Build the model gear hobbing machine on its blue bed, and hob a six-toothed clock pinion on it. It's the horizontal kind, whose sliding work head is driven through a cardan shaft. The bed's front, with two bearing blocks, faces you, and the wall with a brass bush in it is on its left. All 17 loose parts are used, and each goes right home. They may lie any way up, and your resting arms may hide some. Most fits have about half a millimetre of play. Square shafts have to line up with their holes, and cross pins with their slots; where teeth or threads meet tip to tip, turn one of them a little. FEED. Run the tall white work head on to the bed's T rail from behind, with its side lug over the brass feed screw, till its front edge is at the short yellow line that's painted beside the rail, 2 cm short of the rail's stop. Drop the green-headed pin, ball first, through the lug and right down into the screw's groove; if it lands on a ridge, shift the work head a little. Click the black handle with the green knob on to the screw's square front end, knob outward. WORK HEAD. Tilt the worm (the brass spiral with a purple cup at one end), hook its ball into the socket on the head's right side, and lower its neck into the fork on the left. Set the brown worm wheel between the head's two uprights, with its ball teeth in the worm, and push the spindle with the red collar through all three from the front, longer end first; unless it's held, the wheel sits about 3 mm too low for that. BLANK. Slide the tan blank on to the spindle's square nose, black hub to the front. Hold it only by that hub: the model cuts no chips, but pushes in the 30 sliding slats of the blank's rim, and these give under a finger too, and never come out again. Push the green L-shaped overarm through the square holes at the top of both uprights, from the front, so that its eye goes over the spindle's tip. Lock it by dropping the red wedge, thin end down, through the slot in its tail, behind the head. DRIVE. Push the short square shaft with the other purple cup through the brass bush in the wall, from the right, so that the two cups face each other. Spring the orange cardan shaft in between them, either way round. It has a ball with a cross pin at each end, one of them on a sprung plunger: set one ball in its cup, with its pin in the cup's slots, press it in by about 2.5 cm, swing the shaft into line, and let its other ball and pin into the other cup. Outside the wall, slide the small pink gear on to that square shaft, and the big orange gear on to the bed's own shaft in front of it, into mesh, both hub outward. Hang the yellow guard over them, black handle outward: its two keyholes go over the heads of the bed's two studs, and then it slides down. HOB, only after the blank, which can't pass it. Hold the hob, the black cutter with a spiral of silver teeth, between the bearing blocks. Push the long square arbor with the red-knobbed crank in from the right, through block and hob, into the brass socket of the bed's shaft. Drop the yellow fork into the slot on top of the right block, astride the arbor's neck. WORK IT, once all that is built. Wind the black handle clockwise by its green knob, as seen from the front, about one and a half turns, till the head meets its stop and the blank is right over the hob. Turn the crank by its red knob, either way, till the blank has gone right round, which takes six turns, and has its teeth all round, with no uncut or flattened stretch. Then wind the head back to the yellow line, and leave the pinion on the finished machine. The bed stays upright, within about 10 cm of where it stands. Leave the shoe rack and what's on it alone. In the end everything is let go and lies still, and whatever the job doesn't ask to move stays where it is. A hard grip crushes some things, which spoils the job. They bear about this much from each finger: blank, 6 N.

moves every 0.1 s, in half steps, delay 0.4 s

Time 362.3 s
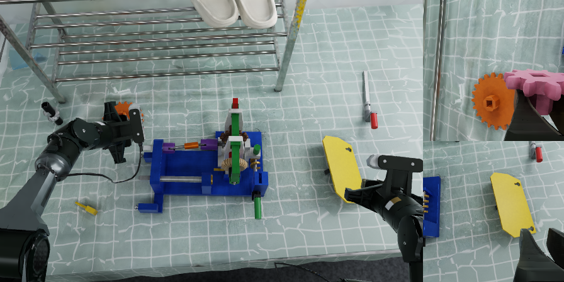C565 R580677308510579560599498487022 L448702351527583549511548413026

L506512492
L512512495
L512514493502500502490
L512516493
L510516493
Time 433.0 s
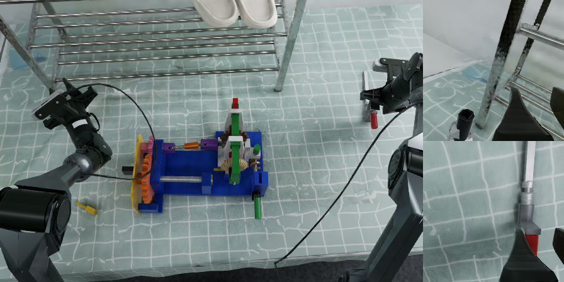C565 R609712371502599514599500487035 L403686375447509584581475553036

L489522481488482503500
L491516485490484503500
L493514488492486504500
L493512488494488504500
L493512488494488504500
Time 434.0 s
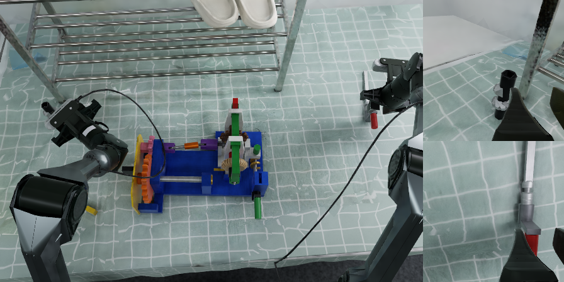C565 R609712371502599514599500487035 L400700367428524566566493575036

L494496500
L494494500
L496494498
L496496498
hold
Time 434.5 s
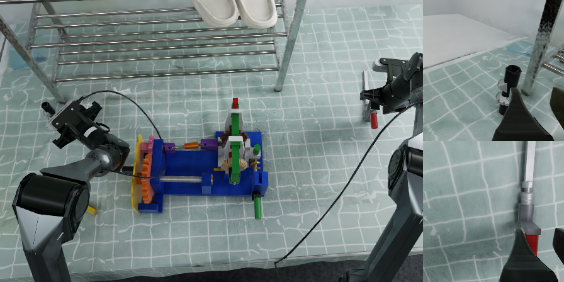C565 R609712371502599514599500487035 L400701366427525563564494576036

hold
hold
hold
L482506505496494504500
L463514510494486506500
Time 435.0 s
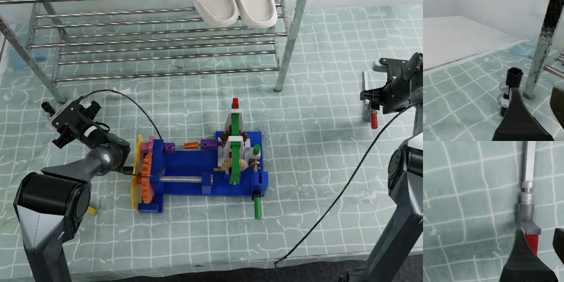C565 R609712371502599514599500487035 L399700366425524562563494578036

L470512508494488506500
L465512512496492504500
L469510516496496504500
L473510519
L475510519
L479508517
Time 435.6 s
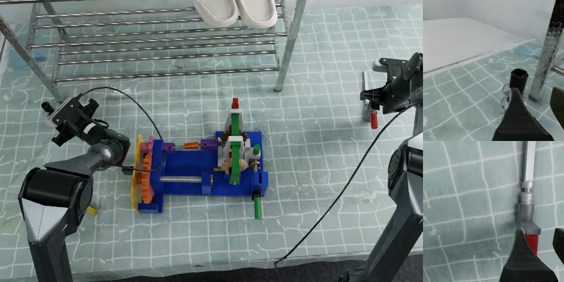C565 R609712371502599514599500487035 L396702368422523558559498580036

L483506517
L485506515
L485506515
L487506513
L492504508
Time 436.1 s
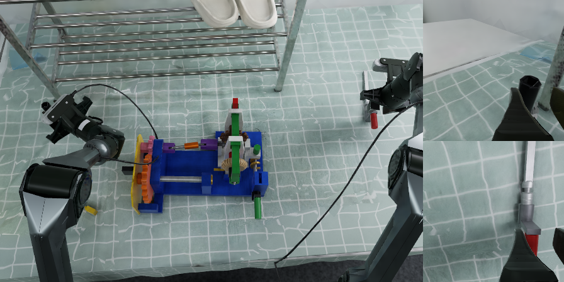C565 R609712371502599514599500487035 L391704370420522555557500582036

L496500502500500500500
hold
hold
hold
hold
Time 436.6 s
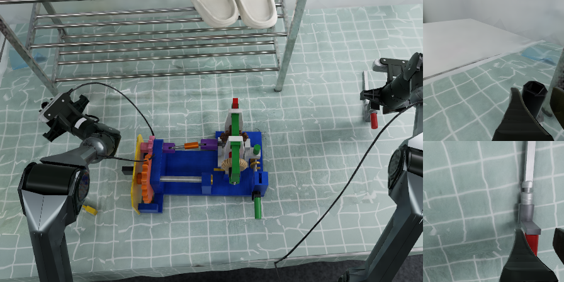C565 R609712371502599514599500487035 L389704372420522555557500582036

L498500500500500498464
L498500500500500498464
L498502500500500498479
L498500500500500498480
L498500500500500498480
hold
L514462495502502496490
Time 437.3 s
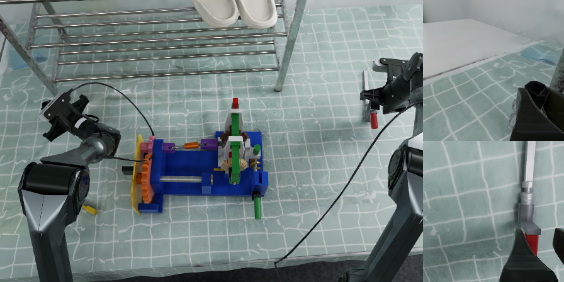C565 R609712371502599514599500487035 L389704372420522555557500582021

L529424490504504492490
L557402479513510485490
L580396468519512481490
L596410457521516477490
L601420449521518473490
L587434447519516475490
L575444446517514475490
L565454449515512477490
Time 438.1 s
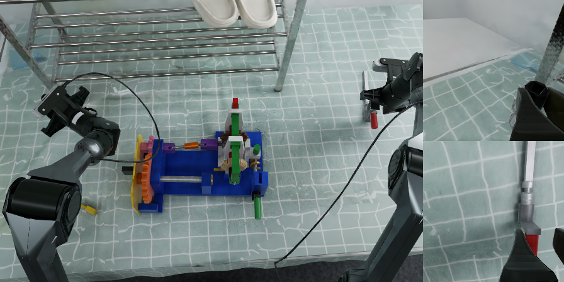C565 R609712371502599514599500487035 L397690369424526560560489580021

L563458447515514477490
L561458445515516475490
L559460449515516477490
L559460449515516475490
L561462447517516473490
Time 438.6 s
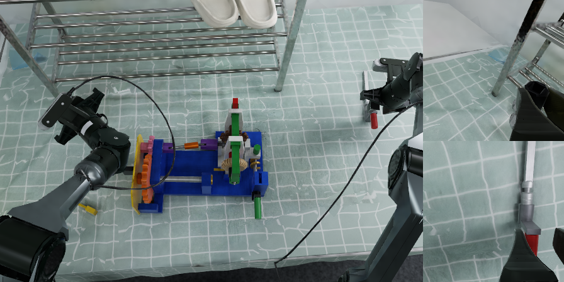C565 R609712371502599514599500487035 L413677359436530571564469571021

L553468453515514477490
L551466451515514475490
L549464445517516475490
L537470454513512479490
L537468452515512477490
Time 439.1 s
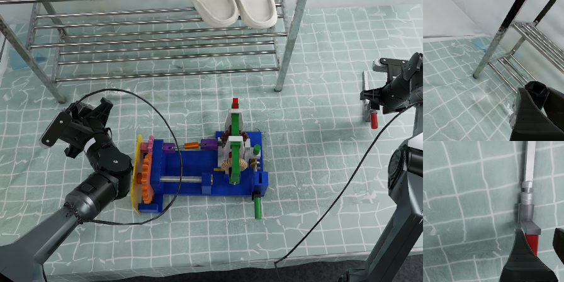C565 R609712371502599514599500487035 L425669349449532580563451560021

L543466448515514473490
L532474460513512479490
L532472460513512477490
L539470454513516473490
L545464446516520467490
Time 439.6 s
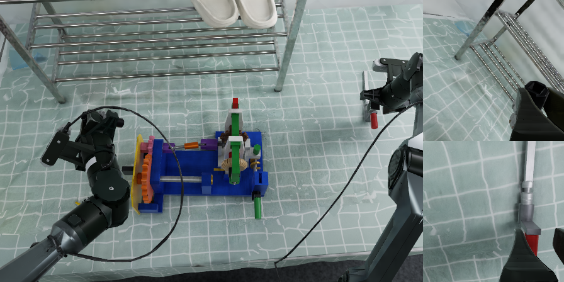C565 R609712371502599514599500487035 L435662339464531588559435547021

L545462444516520463490
L541464446514520463490
L541466450512520461490
L544472454510520460490
L548476457510522460490
